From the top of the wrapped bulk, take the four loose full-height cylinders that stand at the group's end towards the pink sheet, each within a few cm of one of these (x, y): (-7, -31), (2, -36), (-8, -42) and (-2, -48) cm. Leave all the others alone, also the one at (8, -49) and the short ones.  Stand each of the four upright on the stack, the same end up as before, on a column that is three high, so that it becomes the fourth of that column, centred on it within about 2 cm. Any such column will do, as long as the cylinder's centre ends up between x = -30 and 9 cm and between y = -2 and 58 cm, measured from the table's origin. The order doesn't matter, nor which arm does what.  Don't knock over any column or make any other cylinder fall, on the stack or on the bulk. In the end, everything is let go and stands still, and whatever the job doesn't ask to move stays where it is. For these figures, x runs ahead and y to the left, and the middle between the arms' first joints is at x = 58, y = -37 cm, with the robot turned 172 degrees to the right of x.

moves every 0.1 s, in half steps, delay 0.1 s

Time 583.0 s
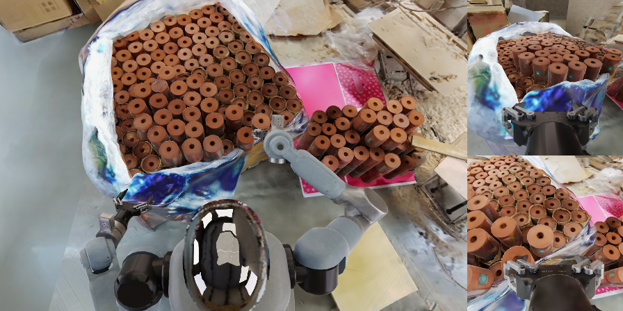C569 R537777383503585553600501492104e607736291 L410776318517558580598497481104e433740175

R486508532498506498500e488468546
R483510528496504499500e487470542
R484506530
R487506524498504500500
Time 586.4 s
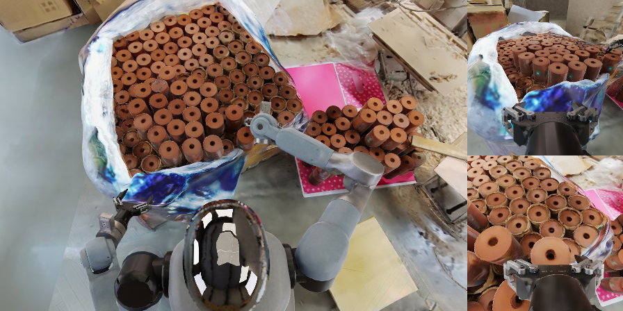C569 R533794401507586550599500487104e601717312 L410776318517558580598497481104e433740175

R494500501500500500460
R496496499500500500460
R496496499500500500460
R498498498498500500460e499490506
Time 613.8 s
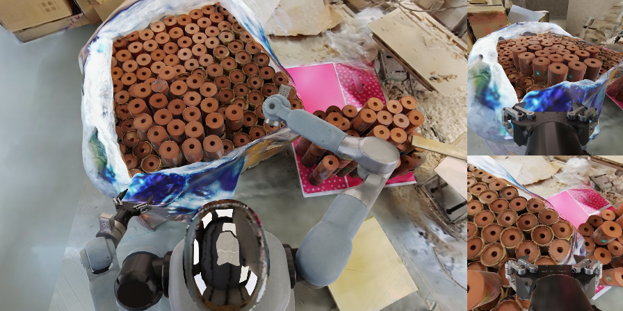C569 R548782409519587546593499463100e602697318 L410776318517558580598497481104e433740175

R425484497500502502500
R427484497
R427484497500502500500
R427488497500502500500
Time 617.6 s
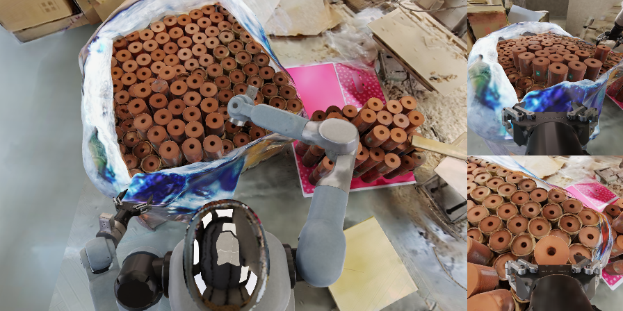C569 R524789413521587545591500458100e579695331 L410776318517558580598497481104e433740175

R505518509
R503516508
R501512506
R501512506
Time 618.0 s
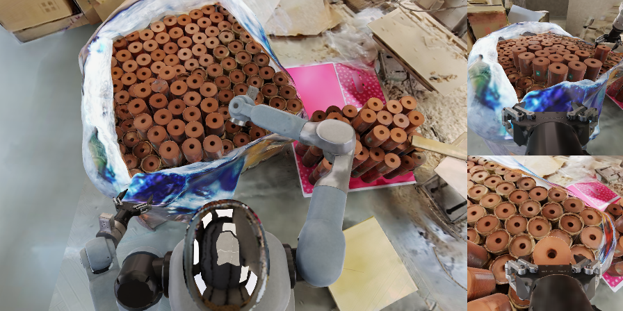C569 R525792414521587545591500458100e578696331 L410776318517558580598497481104e433740175

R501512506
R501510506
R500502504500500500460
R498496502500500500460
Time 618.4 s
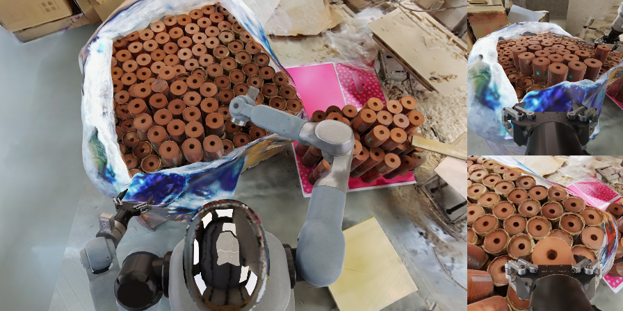C569 R525794415521587545591500458091e578697331 L410776318517558580598497481104e433740175

R496496500500500500460
R496496500500500500460
R496496500500500500460
R496496502500498500460
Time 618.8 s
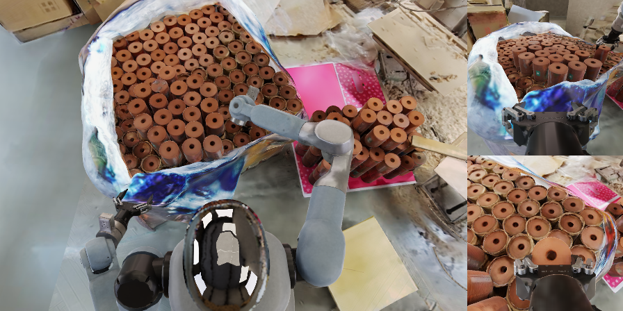C569 R525794415521587545590500457078e578697331 L410776318517558580598497481104e433740175

R496496502
R496496502
R498496502
R498496502
R498498502
hold
R500490502
R500480500
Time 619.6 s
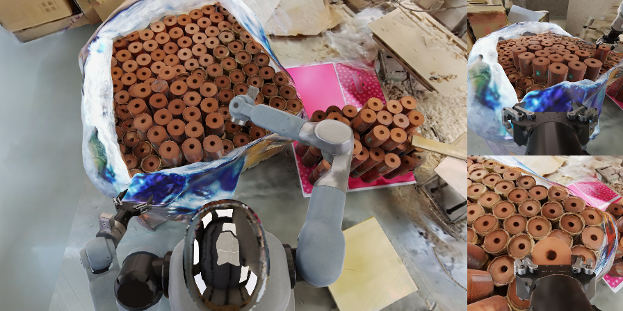C569 R525793415521587545591500458078e578696331 L410776318517558580598497481104e433740175

R502462500
R506448501
R514436498
R521430493
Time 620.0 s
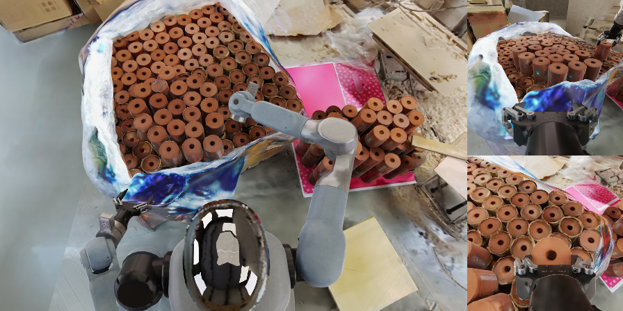C569 R525784415521587545591500458078e581692330 L410776318517558580598497481104e433740175

R535436488
R540442485e550480480
R552454478e557486473
R555462475
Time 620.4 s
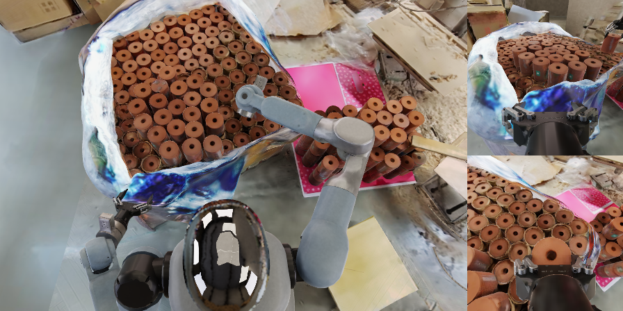C569 R533773412521587545591500458078e590687326 L410776318517558580598497481104e433740175

R563472472
R565478470
R565484470
R565490470
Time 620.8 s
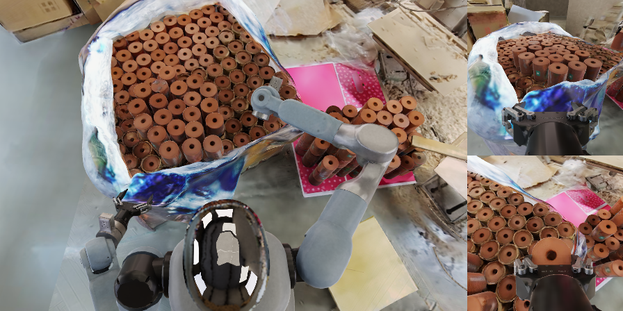C569 R546768406521587545591500458078e602684319 L410776318517558580598497481104e433740175

R567496470500498500490
R567498470
R569502469
R567506470
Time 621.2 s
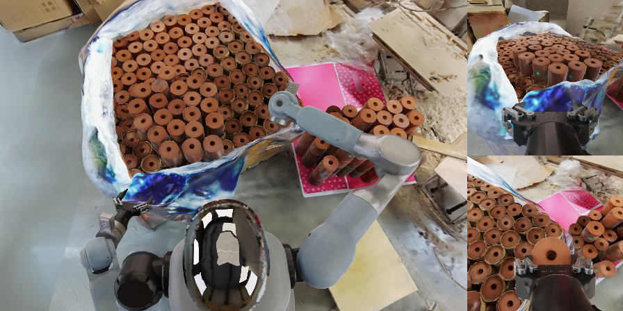C569 R559767400520587545591500459078e613683310 L410776318517558580598497481104e433740175

R567510470
R565512470500498498490
R565516470
R567518468
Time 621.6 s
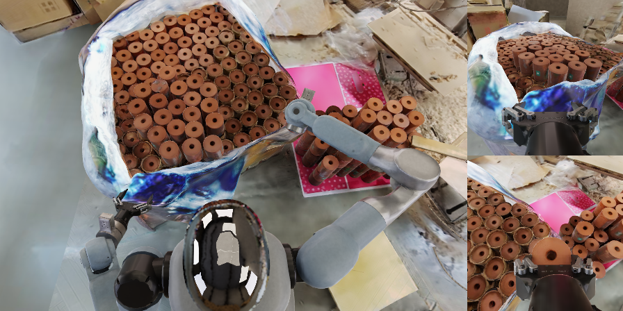C569 R573769394520587546592500460078e621684299 L410776318517558580598497481104e433740175

R567522468
R565526468
R563528468
R565532468500500500490
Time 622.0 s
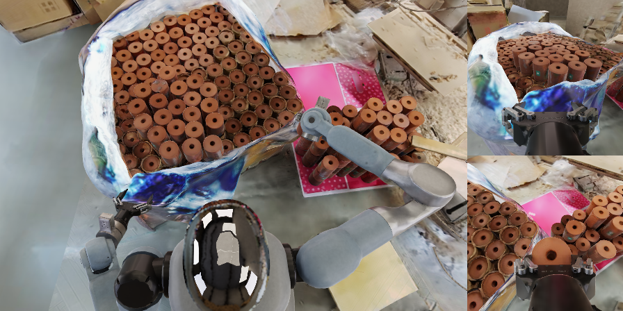C569 R585773389520587546592500460078e628685288 L410776318517558580598497481104e433740175

R565534468e527514440
R564536466
R559536471
R559538471500498500490
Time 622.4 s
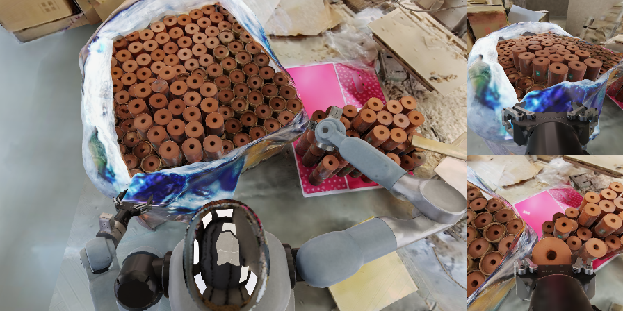C569 R597780383520586547592500461078e632686278 L410776318517558580598497481104e433740175

R563542468
R565546468
R559550473
R559550473
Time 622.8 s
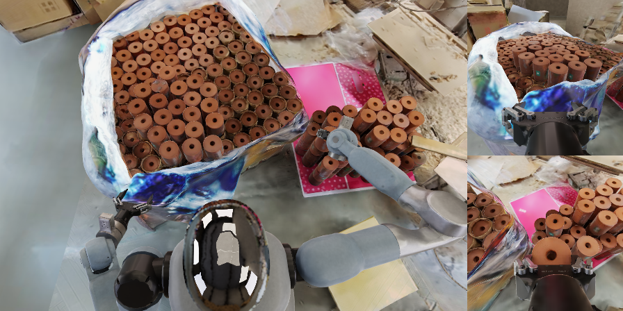C569 R608788378518586547593501463078e635686271 L410776318517558580598497481104e433740175

R559554473
R555558475
R551560476
R548562478498500498490
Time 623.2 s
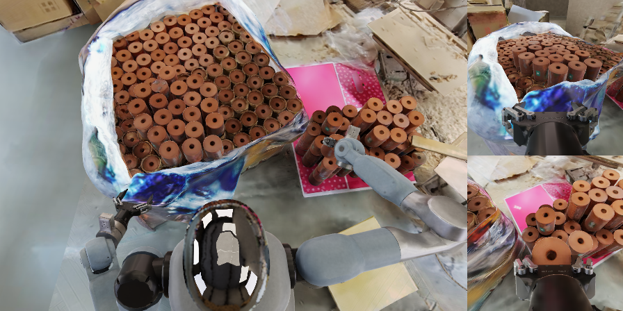C569 R617799374518586547593501462078e635687268 L410776318517558580598497481104e433740175

R544566480
R536564483e499520504
R523542489e498518500
R515534494
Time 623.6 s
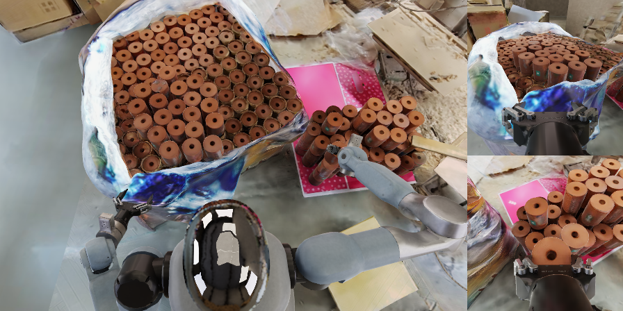C569 R623810371519587546593500463078e635690269 L410776318517558580598497481104e433740175

R510534499
R509536495
R511530493
R509524495
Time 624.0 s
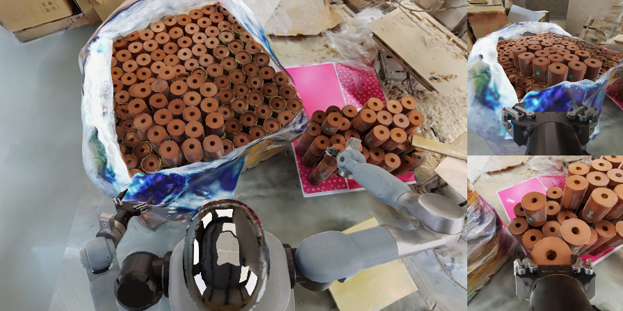C569 R624816371518587546593500463078e634692271 L410776318517558580598497481104e433740175

R508520497
R508516497
R508514497
R508514497
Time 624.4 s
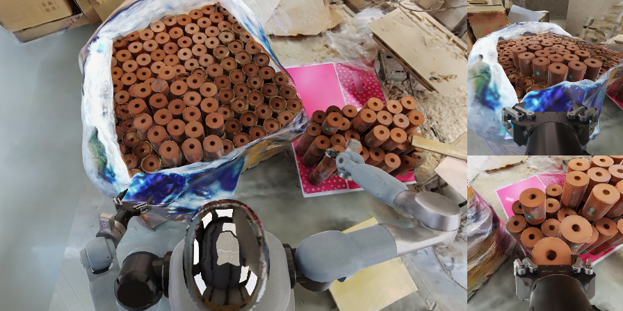C569 R624819371518587546593500463078e634693273 L410776318517558580598497481104e433740175

R506516497
R508514497
R506508497
R508504497
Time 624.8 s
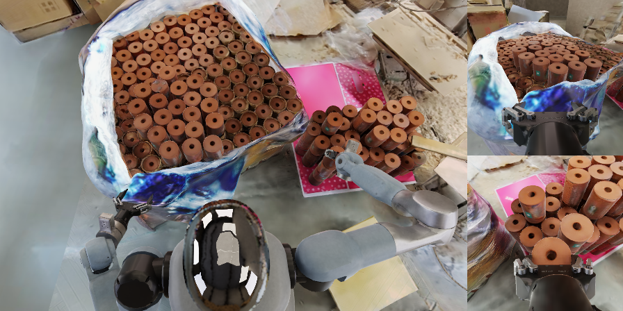C569 R624821371518587546593500463078e633694274 L410776318517558580598497481104e433740175

R506502497
R506502497
R506502497
R506502497
R504502498
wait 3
R502506500
R502510498
R500512498
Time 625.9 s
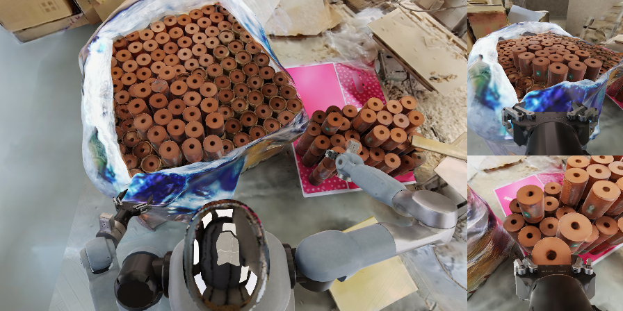C569 R625823370519587546593500462078e633694274 L410776318517558580598497481104e433740175

R498512500
R498512500
R498512498
R498510498
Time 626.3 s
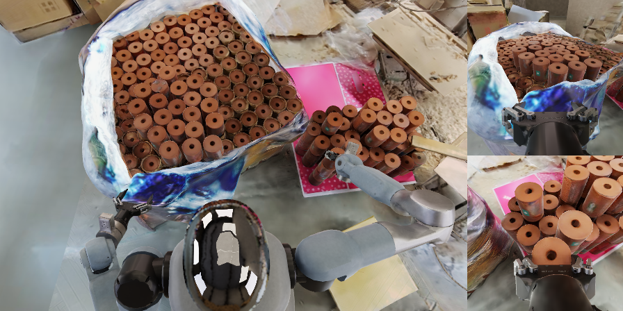C569 R625825370519587546593500462078e633695275 L410776318517558580598497481104e433740175

R498506500
hold
R500500500
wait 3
R500500500500500500521
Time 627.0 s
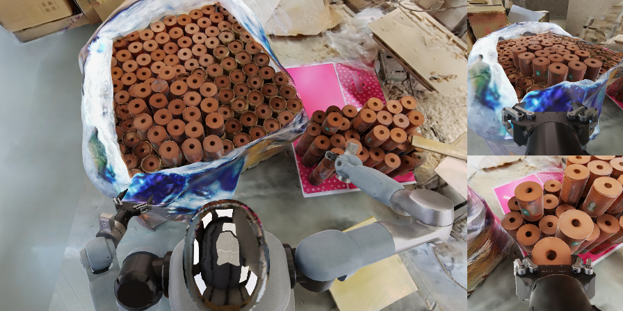C569 R625825370519587546593500462078e633695275 L410776318517558580598497481104e433740175

R500500500500500500521
R500500500500500500518
R500500500500500500507
hold
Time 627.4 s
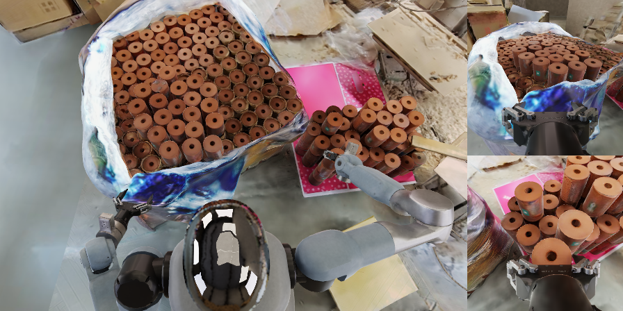C569 R625825371519587546593500462096e633694274 L410776318517558580598497481104e433740175

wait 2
R493466495
R489430491
R472424499
R452436504
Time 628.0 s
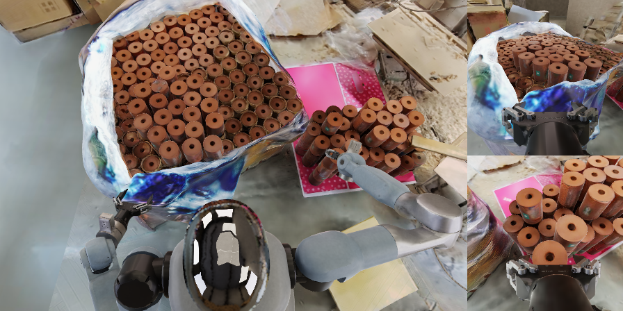C569 R625815370520586546592499462097e635692270 L410776318517558580598497481104e433740175

R426438507500488502500
R415434511500482502500
R417446512500480502500
R425458513500478502500
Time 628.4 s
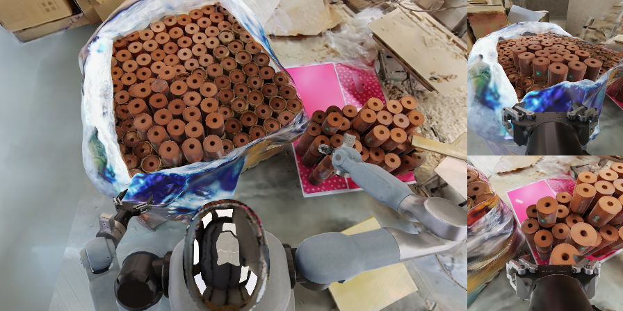C569 R609803372514587548596500472097e635689268 L410776318517558580598497481104e433740175

R435464510500480500500
R433466512502480500500
R429470513500480500500e499512506
R427472511500480500500e497514510
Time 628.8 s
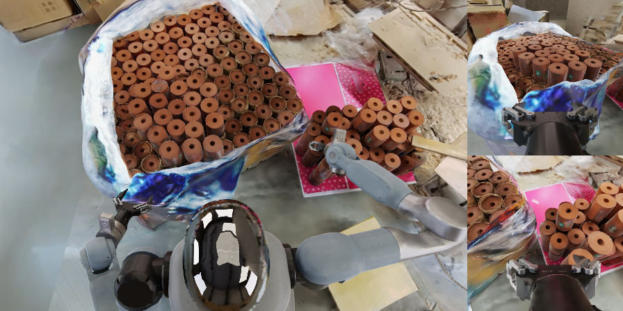C569 R597796374508587549599499486097e635689269 L410776318517558580598497481104e433740175

R427474511500480500500
R426478507498480500500
R425474515500480502500
R427476515500478500500
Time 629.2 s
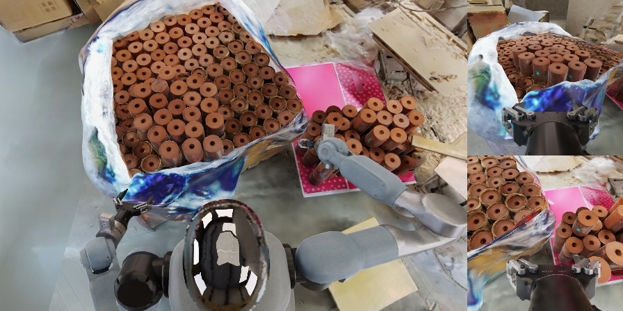C569 R583791376501587550600500499097e634691272 L410776318517558580598497481104e433740175

R425476513500478500500
R423476514500480502500
R425478515500480502500
R425480515502478500500
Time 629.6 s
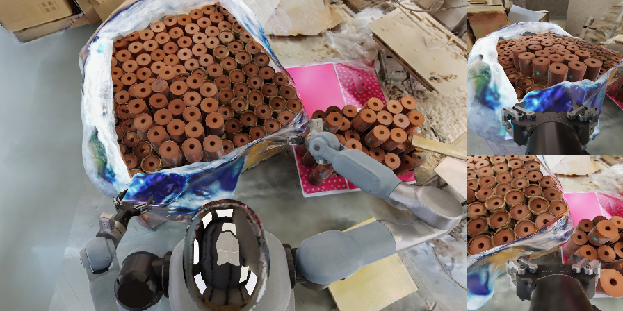C569 R569786379493587549599500514097e632692278 L410776318517558580598497481104e433740175

R427482515502480500500
R425484511500480500500
R425482513500478500500
R428482517500480502500
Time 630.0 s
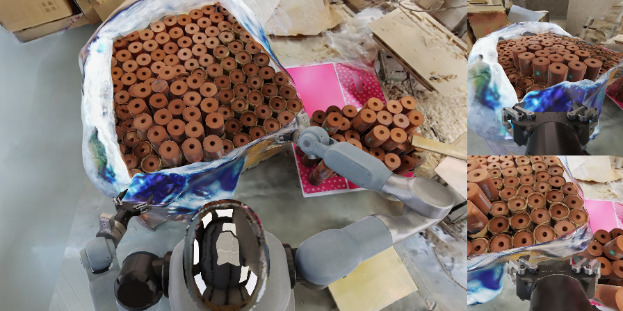C569 R554783382486587548596499529097e629693286 L410776318517558580598497481104e433740175

R430484517500482502500
R430488517500480500500
R429488515500480500500
R430488517500480500500e470480552
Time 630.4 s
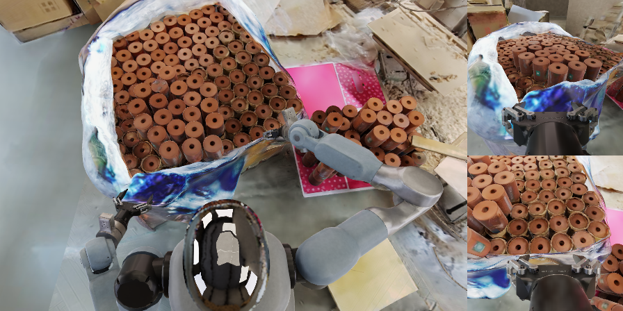C569 R540780385479587545591500542097e624693295 L410776318517558580598497481104e433740175

R428490517500480500500e466472555
R432490519502480498500
R431494515500480498500
R431496513500482500500
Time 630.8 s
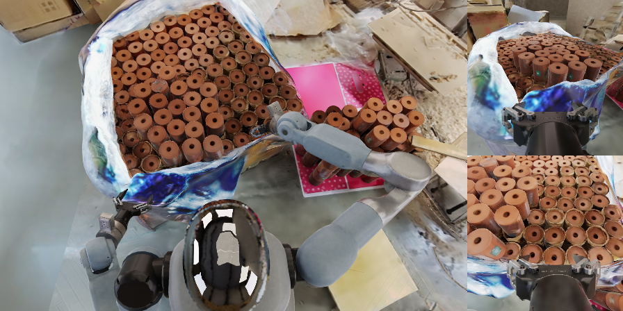C569 R525778388472587542583500555097e617690305 L410776318517558580598497481104e433740175

R433496516500482500500
R431500515500480498500e454470550
R432500517500480498500e450470549
R433500516500482500500
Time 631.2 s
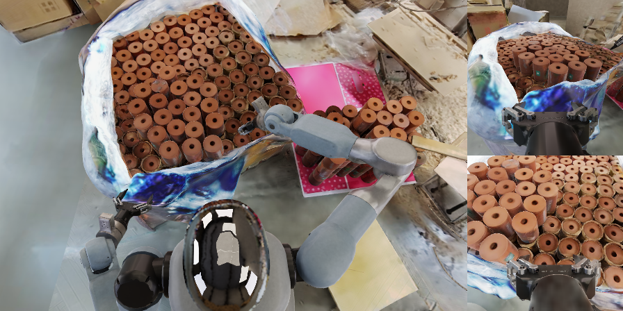C569 R510777390466587537574500567097e608686314 L410776318517558580598497481104e433740175

R436504518502482500500
R433508516500482498500
R437510514500484498500e440472540
R461506513500490500500e457464527
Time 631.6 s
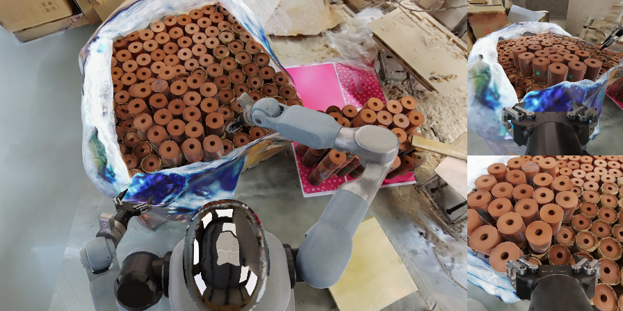C569 R495778393462586533565500576097e598683322 L410776318517558580598497481104e433740175

R475508509
R473510509500498498500
R464510504e460480521
R472510501500496500500e462470517
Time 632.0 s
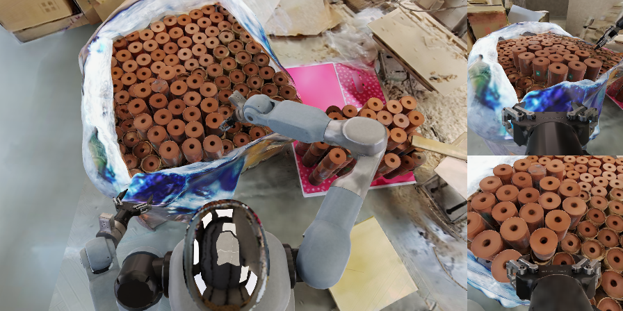C569 R489779395461587531563501577097e591679326 L410776318517558580598497481104e433740175

R482508504
R488506503
R486506502e471474510
R486508500e467464510
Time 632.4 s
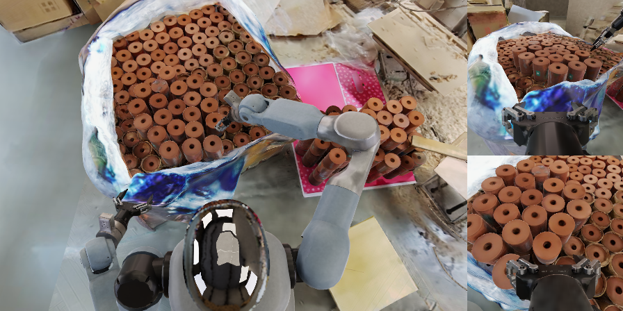C569 R486780396460586531562501578097e586676328 L410776318517558580598497481104e433740175

R490504503
R490504503500498498500
R488504501e472476505
R494504499e478478505
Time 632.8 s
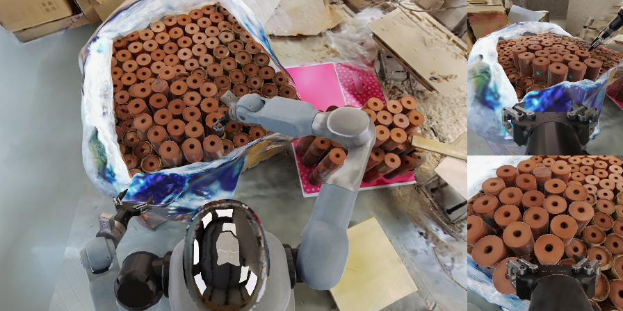C569 R484781396461587531562500579097e581672329 L410776318517558580598497481104e433740175

hold
hold
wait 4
R492520503
R487538508
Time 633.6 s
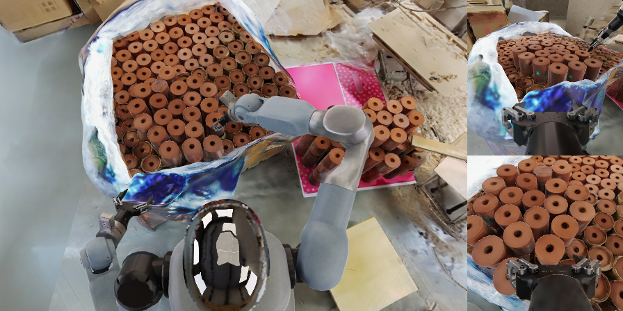C569 R483781397461587531562500579097e578671330 L410776318517558580598497481104e433740175

R485548510
R485540512e465512512
R487532512e467506510
R493526509
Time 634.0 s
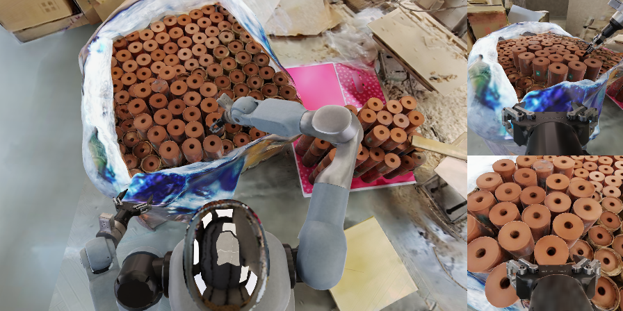C569 R480789399461587531561500579097e573674333 L410776318517558580598497481104e433740175

R495522509
R492520503
R494514503
R494512503
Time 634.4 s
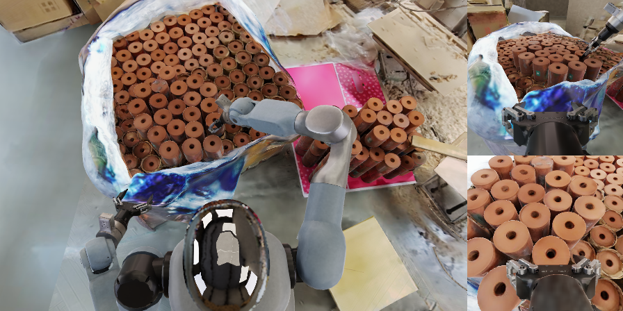C569 R479793400461587531562500579097e570676334 L410776318517558580598497481104e433740175

R494514503
R494514503
R498510500e488496501
R500502500500498500460e492490501
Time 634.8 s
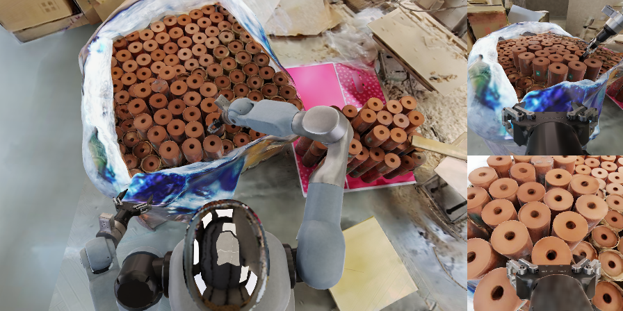C569 R478795401461587531562500579097e568677334 L410776318517558580598497481104e433740175

R500494500500498500460
R500494502500500500460
R498496500500500500460
R498496500500500500460
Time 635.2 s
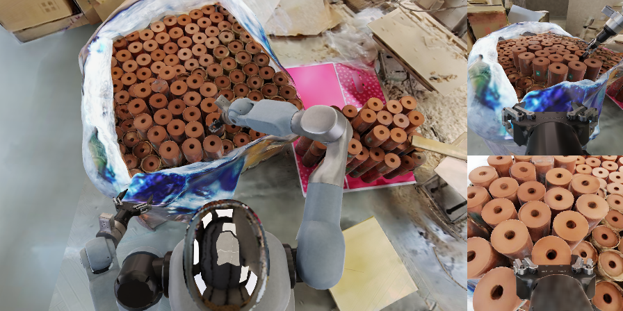C569 R478795401461587530561500579079e567676334 L410776318517558580598497481104e433740175

R498496500500500500460
hold
hold
R498496502
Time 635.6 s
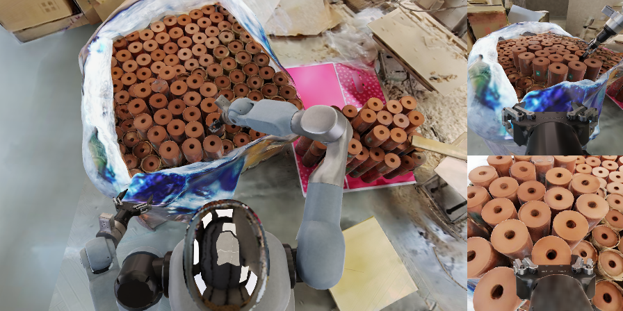C569 R478795400461587530561500579079e568675334 L410776318517558580598497481104e433740175

R498498502
R498498502
hold
R498484502
R498470502
R504448501
R516436500
R532434502
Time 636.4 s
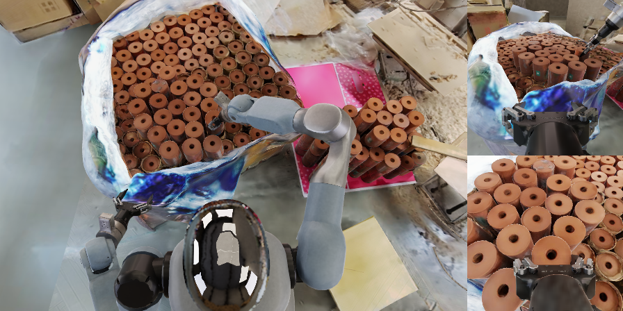C569 R479786401461587530561500579079e570671333 L410776318517558580598497481104e433740175

R542440501500502502490
R558454499500508500490
R564464496500512500490
R566470494500512500490e539458473
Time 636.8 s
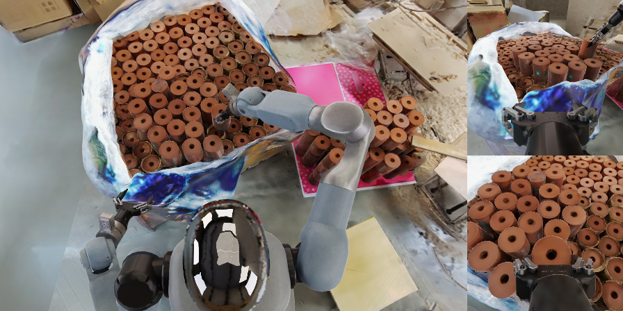C569 R489775401462587533565500576079e579663328 L410776318517558580598497481104e433740175

R568474496500512500490e535458472
R572476499500514498490
R574480499500518500490
R572484497500516500490
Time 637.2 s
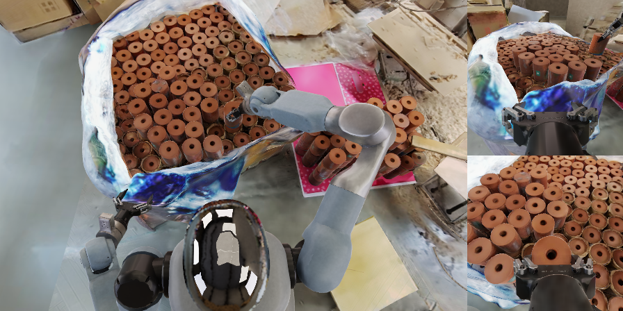C569 R503770401466587536573500569079e587656323 L410776318517558580598497481104e433740175

R572486497500516500490
R574488497500516500490e535478470
R576492497500516500490e533478470
R576492497500516498490
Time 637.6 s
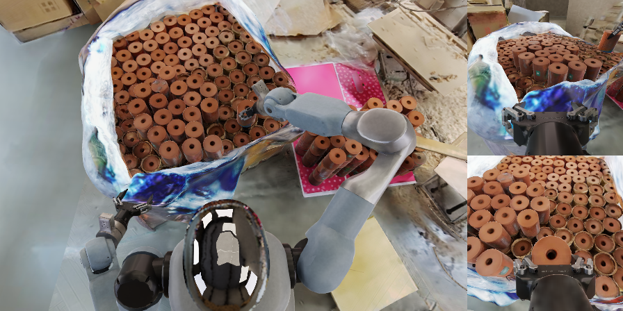C569 R517767400470587540580500560079e596653316 L410776318517558580598497481104e433740175

R576494499500518500490
R574496497500516500490
R576500497500516500490
R574500497498518500490
